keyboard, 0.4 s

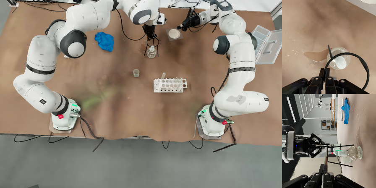R 300 917 836, -90 0 -44, 0 100 -1, 3. L 75 913 733, 4 100 3, 64 0 -77, 6. Camera 1080, 2 95 32, 100 -2 0

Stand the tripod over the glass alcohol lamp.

R> x3 L> f23 x6
